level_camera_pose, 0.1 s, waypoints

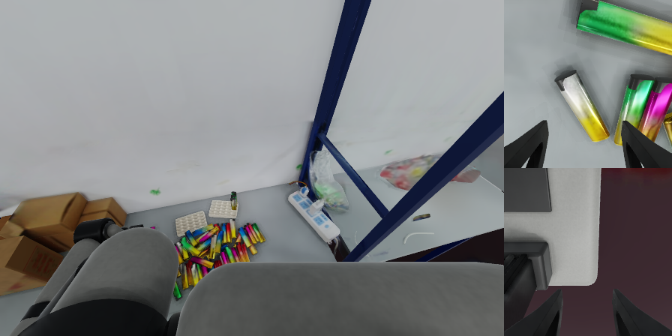R 260 884 2, 0 100 -1, 100 0 0, 38. L -362 669 194, 2 100 -4, 99 -1 16, 54. Base. Camera 717, 0 72 70, 100 0 0
R565721250500600499600500500038 L409667299502600496599499516054 B500500500

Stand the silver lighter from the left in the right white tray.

R565721250500600498600500500038 L409668299503600494599498516050
